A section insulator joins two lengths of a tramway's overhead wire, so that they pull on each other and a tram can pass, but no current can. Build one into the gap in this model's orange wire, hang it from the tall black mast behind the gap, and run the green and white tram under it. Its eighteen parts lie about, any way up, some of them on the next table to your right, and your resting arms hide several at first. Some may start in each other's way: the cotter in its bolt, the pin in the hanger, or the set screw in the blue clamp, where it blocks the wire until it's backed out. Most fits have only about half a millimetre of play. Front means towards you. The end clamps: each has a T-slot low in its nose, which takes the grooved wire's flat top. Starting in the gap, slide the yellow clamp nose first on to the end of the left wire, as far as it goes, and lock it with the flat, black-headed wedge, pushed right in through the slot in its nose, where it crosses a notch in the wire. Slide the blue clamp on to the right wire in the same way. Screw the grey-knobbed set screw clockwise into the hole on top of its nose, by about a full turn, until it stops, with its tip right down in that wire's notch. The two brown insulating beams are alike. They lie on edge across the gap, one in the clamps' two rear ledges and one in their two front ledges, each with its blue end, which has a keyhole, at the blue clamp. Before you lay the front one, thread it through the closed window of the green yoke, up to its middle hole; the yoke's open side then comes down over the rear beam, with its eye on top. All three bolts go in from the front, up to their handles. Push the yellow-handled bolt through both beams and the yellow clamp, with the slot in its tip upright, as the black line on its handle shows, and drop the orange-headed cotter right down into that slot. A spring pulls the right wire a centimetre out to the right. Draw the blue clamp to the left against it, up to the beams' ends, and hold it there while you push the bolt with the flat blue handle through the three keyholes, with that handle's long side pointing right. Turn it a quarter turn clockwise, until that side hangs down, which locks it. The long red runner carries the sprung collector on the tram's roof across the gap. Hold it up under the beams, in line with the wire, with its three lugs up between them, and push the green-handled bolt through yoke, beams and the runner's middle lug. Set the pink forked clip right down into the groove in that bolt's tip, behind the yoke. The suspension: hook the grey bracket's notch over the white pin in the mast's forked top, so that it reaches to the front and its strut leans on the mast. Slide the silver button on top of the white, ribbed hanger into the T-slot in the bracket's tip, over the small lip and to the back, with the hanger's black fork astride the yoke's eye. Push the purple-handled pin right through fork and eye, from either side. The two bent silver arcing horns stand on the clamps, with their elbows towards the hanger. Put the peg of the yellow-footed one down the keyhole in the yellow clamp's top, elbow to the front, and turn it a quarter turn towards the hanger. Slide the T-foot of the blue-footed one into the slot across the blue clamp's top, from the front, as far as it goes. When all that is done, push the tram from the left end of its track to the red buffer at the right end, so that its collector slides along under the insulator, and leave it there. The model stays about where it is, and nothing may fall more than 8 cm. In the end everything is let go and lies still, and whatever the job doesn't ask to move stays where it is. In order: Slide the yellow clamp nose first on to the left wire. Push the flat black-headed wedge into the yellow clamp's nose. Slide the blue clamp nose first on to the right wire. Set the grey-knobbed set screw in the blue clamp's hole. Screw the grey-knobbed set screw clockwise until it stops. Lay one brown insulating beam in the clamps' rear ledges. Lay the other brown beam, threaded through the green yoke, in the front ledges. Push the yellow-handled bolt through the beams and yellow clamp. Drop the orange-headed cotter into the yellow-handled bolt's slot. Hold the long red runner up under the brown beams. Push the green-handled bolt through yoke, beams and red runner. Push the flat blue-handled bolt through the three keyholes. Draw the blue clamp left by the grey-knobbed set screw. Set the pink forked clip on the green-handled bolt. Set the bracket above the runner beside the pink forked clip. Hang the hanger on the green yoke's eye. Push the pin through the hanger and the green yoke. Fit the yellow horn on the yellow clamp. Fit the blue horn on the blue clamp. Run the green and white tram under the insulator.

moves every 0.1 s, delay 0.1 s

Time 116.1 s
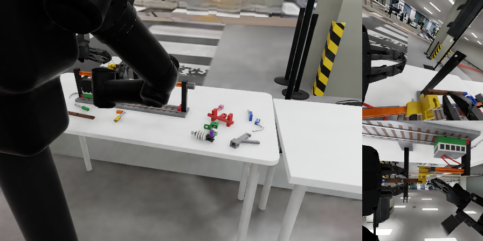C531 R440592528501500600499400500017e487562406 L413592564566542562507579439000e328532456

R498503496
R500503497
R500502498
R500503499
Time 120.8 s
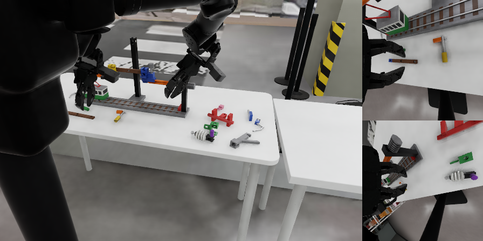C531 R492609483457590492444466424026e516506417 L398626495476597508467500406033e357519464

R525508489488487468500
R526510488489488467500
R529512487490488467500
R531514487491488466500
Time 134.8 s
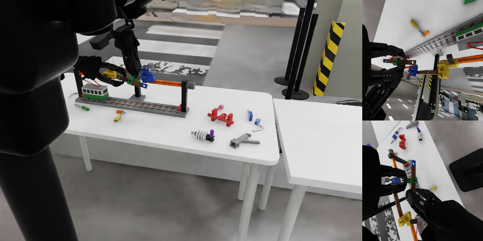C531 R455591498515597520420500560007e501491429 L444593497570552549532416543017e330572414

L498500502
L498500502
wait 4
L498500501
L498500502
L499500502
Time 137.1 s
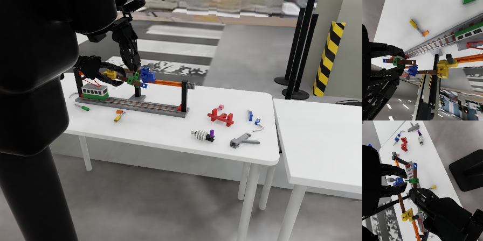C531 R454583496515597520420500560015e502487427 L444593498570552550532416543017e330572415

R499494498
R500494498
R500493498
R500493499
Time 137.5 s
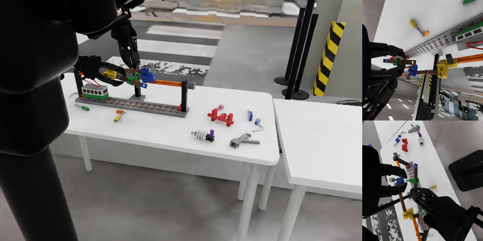C531 R454581496515597520420500560015e502486427 L444593498570552550532416543017e330572415

R500496499
hold
hold
hold
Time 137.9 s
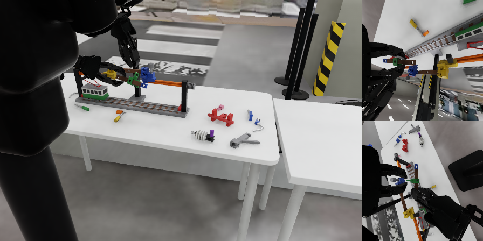C531 R454580495515597520420500560015e504485425 L444593498570552550532416543017e330572413

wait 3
R503495506503499504500 L498497500502497498490
R505489513506498508500 L496493500505495496490
R511483527511497513500 L492492500507492494490
R513481537515496518500 L489491504510490492490
R524487547516500519500 L486493509512488491490
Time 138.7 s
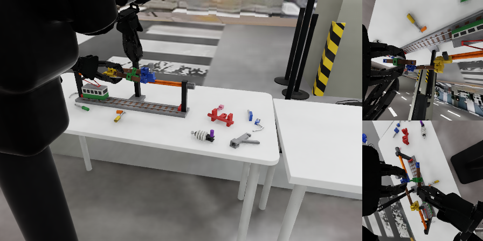C531 R457573505496593535419476554015e511487420 L441588501567538563520408534017e330574408

R528497552515502519500 L484494515514487492490
R532515551512504516500 L484499522515488493490
R534529548510506512500e500536506 L485502525515489494490
R529541538506507509500e494538511 L487505526512491496490
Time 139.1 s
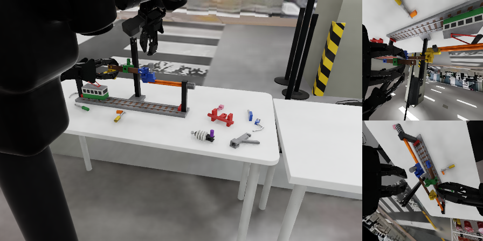C531 R468576527477581554431447549015e516496418 L435584510558513580504401513017e332576402

R523546530503507507500 L489505524510493497490
R516542522502505504500 L492503521508495498490
R512538516501504503500 L495504517506497499490
R506529510 L497502509503498500490e499498511
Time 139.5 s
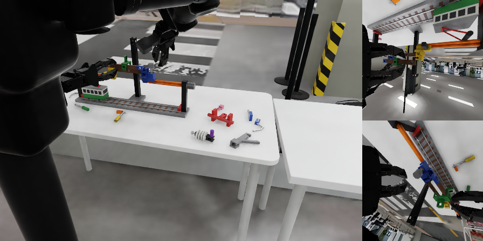C531 R475592537474576559439440552015e512508422 L432585518552500585499400501017e336577403

R504522507499502501500 L498502503e495497509
R501511504
R500505501 L501499499
hold
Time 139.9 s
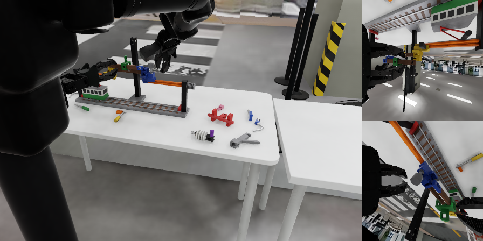C531 R476597539475577559441440553015e509512424 L432586519552500586499400501017e336576405

hold
R498501500
R498501500
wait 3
L502502503
L503504506
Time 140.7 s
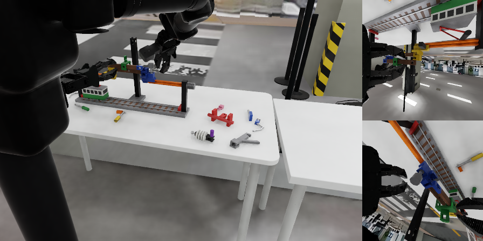C531 R476597539475577559441440553015e509512424 L432586519551500586499400500017e336576406

L503506507500501501490
L503507506
L502506505
L502506502
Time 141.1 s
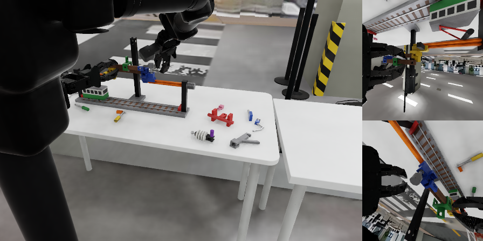C531 R476597539475577559441440553015e509512425 L432588522552500585500400500017e337576408

L501506500e498498507
L500508500e497498507
L500509500
L500510500
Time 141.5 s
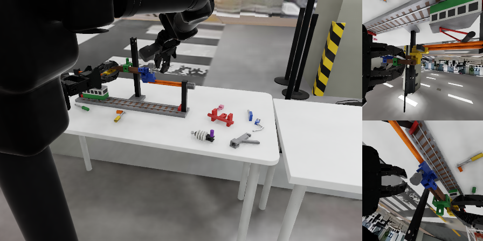C531 R476597539475577559441440553015e509512425 L433590522552500585500400500017e336575409

L500507500
L501506500
L501507500
L500508500
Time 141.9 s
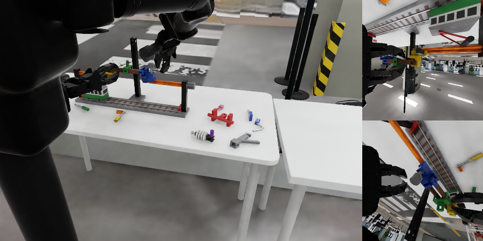C531 R476597539475577559441440553015e509512425 L432592522552500585500400500017e337575410

L500507500e498498506
L500505500e497498506
L499503500
L499503500
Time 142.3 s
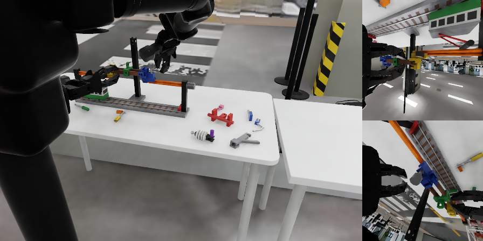C531 R476597539475577559441440553015e509512425 L432594522552500585500400500017e336575411

L499503500
L500502500
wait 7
R509496495500502502517 L500501499500500500514
R518491490501504504517 L500501499500500500510
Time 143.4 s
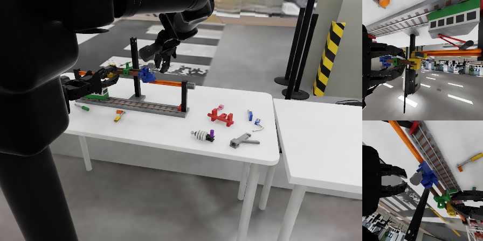C531 R476597538474577559442439554018e511511422 L432594522552500585500400500018e336575411

R533483482501509507513 L500501500500500500508
R539478476501512511506
R544476467501516515500 L495499491
R546475461502520519500 L491499484
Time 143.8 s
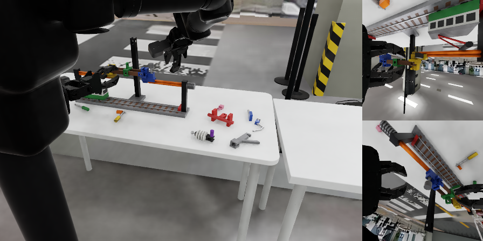C531 R493590528474572565463431562031e523510408 L432594521552500585500400500026e335575410

R540478457502523522500 L487500479501500501500
R534482456502524523500 L486499478
R520490456502524523500e518507439 L490498484507502506500
R512496457502525524500e512507446 L494496491513504511500
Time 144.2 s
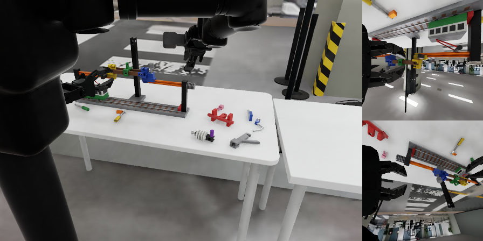C531 R509582512478560577511424564031e535510384 L427594513554498584504400495026e329574406

R496504459501524524500 L496495497518507516500
R488510462501524524500 L497494500523509521500
R472518464501524524500 L498494502525510523500
R464525466501524523500 L498495501524511522500
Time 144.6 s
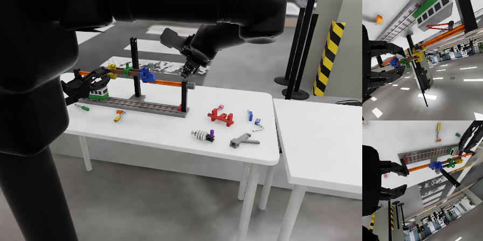C531 R506584497489551586560435546031e537513371 L426592511565490575529412463026e322570412

R450532469500522523500 L498495501524513522500
R444538471500521522500 L498495502525514523500
R438539476500518520500 L497494503525514522500
R438542478499517519500 L497494502524515522500
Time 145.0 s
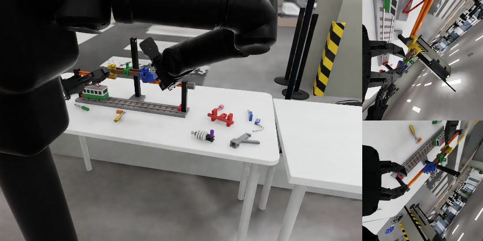C531 R486597487503547588589458519031e534522378 L426590510582490556541444428026e316562421

R438541482500515517500e474553531 L498495502523515522500
R439542483500514516500e466559525 L498493503523516522500
R440541486499514515500 L498493503523517522500
R440540488499514514500 L497493504524516521500
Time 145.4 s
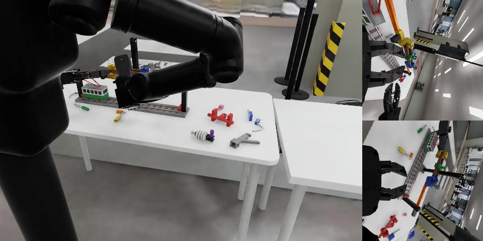C531 R461612481512547587598480497031e521542390 L426589509595504532532485407026e311553431

R443537491500512512500 L497493503523517521500
R446535492500511511500 L497494502522517522500
R456529496500509508500e452541494 L497491505523517521500
R463525497500506506500e457533489 L499490502523518521500
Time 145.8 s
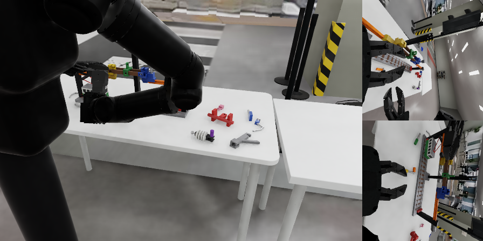C531 R438625479518549585598496481031e502560395 L425588509595528512505525403026e310543439

R477519498500505504500 L498492503522518521500
R483512499500503502500 L498491502522518521500
R492505500 L499491502522518521500
R498501500 L500490501522518521500
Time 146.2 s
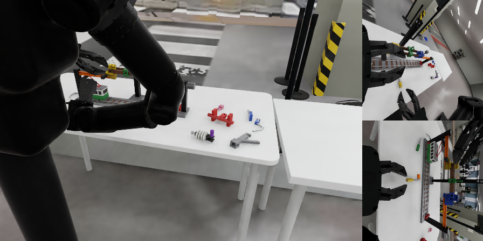C531 R431631478520550584597500477031e492568393 L423587510583555501468550419026e312534447

Re499504492 L501490501522518521500
Re499504491 L501491500522519522500
L501491499521519522500
L500490500521518521500
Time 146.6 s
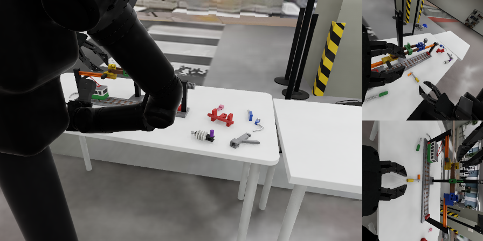C531 R431631478521550584597499476031e491569391 L422585510561579504433554450026e316525453

L500490500522519521500
L500491499522519522500
L500491498522519522500
Re498504491 L500491498521519521500
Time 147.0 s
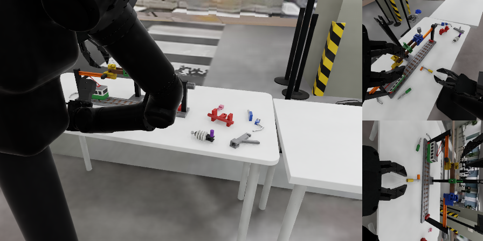C531 R431631478521550584597500476031e491569391 L420583511535592519408538487026e322518458

Re498505490 L500492498521518520500
L499493499521517519500
L500494497517515516500
L500494497514512514500
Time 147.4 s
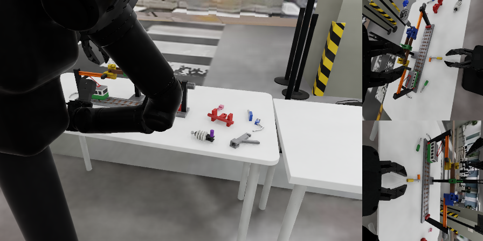C531 R431631478521550584597500476031e490570389 L420580511517590540402511517026e327512461

L500495499510509510500
L500497498507506506500
L499498500504503503500
Re498503494
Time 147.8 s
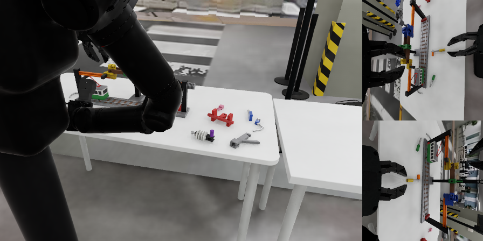C531 R431631478521550584597500476031e490570388 L419579511512587548403499526026e329510462

Re498503494
hold
hold
hold
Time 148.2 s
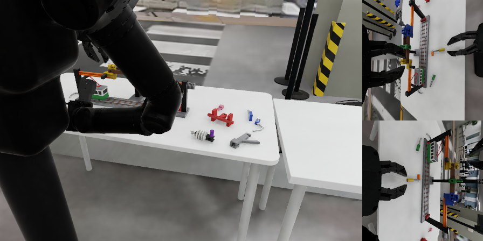C531 R431631478521550584597499476031e490571387 L419579511512587548404498526026e330510462

hold
hold
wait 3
R501505507
R503509514
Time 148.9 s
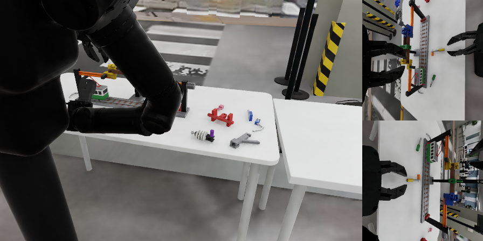C531 R431631479520550584597500477031e489571388 L419579511512587548404498527026e330510462

R506510517
R507509518500502500500
R506508515
R505507513
